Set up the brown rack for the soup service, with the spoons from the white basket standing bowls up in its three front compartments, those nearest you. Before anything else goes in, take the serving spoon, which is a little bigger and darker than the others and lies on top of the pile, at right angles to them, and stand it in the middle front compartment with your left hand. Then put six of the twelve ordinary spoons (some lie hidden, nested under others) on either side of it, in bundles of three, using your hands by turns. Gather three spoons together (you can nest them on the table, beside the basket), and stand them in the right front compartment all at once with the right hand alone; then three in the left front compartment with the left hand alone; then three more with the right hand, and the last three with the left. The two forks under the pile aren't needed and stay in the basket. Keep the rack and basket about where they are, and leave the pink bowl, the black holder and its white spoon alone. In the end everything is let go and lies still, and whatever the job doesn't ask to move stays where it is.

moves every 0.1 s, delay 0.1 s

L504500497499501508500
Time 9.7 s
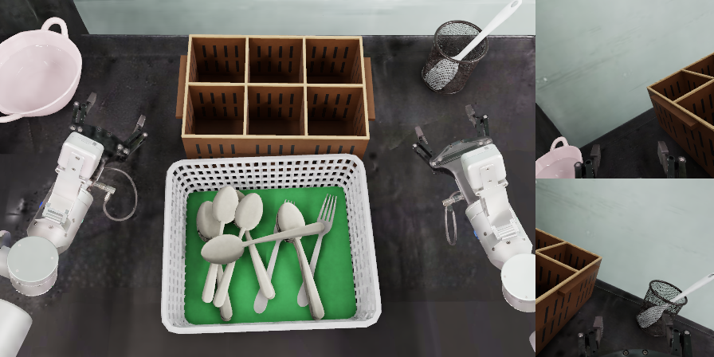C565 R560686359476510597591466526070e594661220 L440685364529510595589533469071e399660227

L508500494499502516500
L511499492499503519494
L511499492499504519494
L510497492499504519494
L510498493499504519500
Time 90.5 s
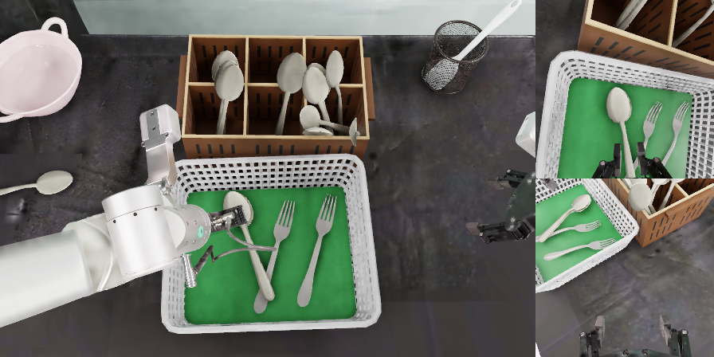C565 R566680322444576532550500587066e623611226 L483695322526589537591465520019e393623266

L508503499498496499500e508519497
L507504499498495499500e508523496
L510506497498496498500
L506504499
L503502499
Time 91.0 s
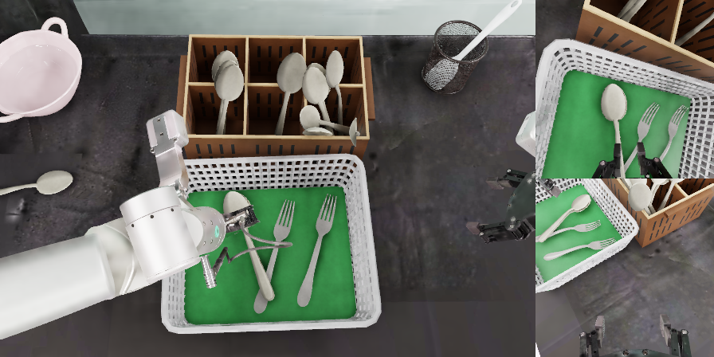C565 R566680322444576532550500587066e623611226 L487697321525589537589464527019e397629266

L500501500e502506498
Le502506498
hold
hold
hold
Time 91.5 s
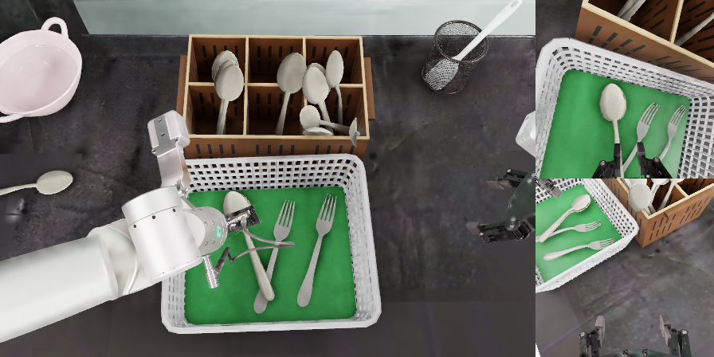C565 R566680322444576532550500587066e623611226 L487697321525590537589464528019e399631267

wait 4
L500510500495499503500
L501521500489499506500
L503523502488499507500
L502522503489499507500e527514509
L502520503493500504500e519517501
L504519502
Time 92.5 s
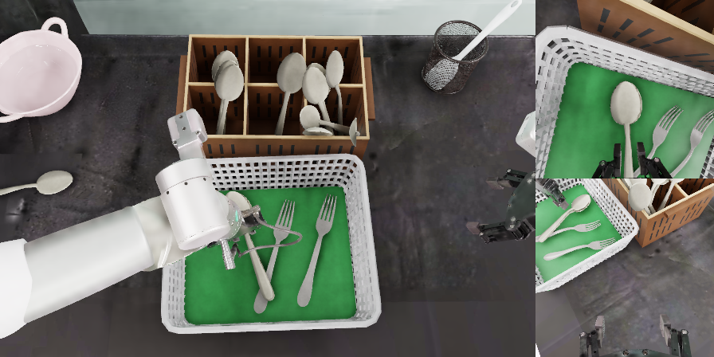C565 R566680322444576532550500587066e623611226 L487707322514597521592479534019e407634270

L503517502
L503515502
L502513501e505512495
L501510501e504512494
L502505499500499499480
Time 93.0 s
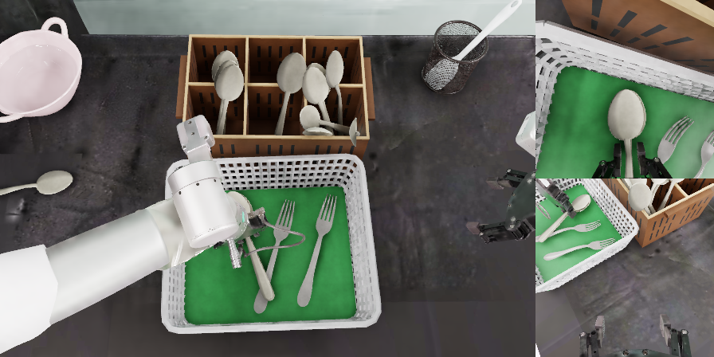C565 R566680322444576532550500587066e623611226 L488714323514597520592480534019e411639269

L501501499500500499480
L501500500500500500491
L500499500500500500493
L500499500500500500493
L500500500500500500493
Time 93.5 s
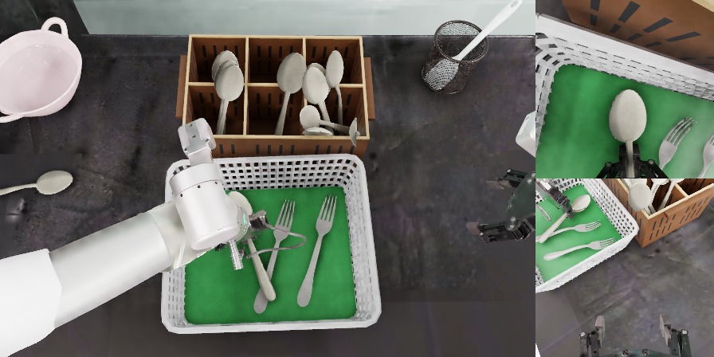C565 R566680322444576532550500587066e623611226 L488715323514597520592480534007e411640268

L500491499
L499481499
L498468500506500496493
L498460500512500494493
L496456497513500493493
L498455495512500493493e474496484
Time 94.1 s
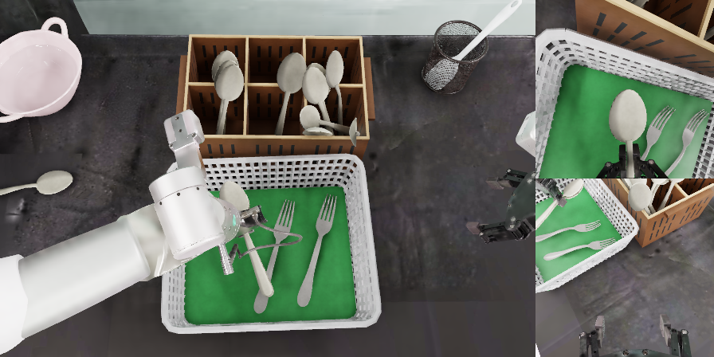C565 R566680322444576532550500587066e623611226 L487702322519594529590471532007e405638266

L498473498507500496493e486499489
L500493498
hold
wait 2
L485496502500508503493
L471493503500515505493
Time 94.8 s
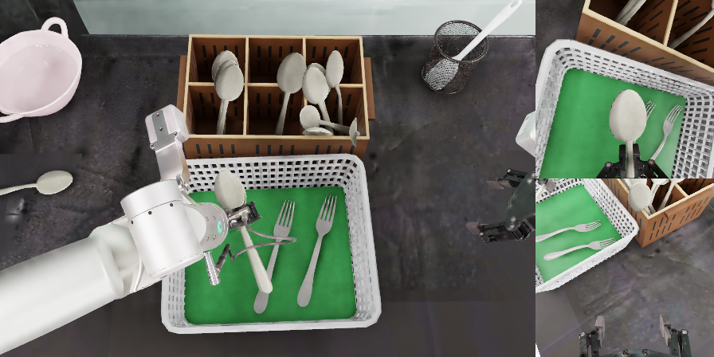C565 R566680322444576532550500587066e623611226 L486693320525591534591466524007e397635263

L475492507501508504493
L476492506500509504493
L471492504499516506493
L475494508501509504493
L475494507501509503493
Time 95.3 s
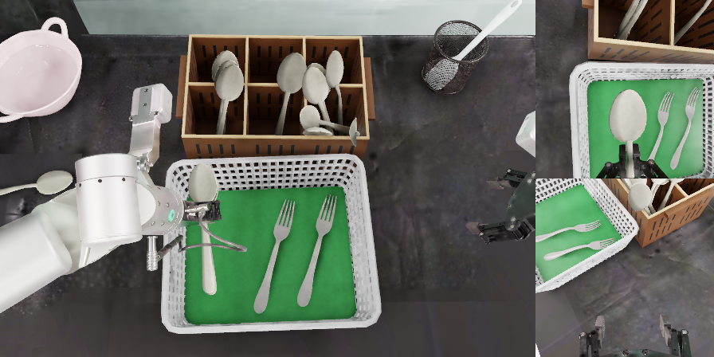C565 R566680322444576532550500587066e623611226 L472690323525592529596473504007e390628260

L469494505500516505493
L475495507500509504493
L476498506500509504493
L470500504499516504493
L460503508499517505493
